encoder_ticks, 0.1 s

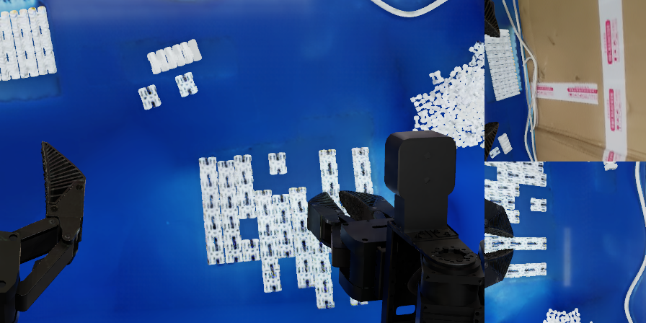R joints -12 -41 85 -110 -76 -5 -68, 194 -100 17, 42 -2 -91, -5 -100 0, 15. L joints 58 9 5 -144 5 27 -5, 274 226 200, 81 -13 -58, -16 -99 -1, 95. Camera 158 180 847, 10 -22 -97, -14 -97 21
1913,1581,3015,799,1186,1992,1270,15,2708,2150,2108,405,2109,2351,1992,95

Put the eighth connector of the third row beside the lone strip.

1912,1575,3015,789,1185,1994,1266,9,2708,2150,2108,405,2109,2351,1992,95
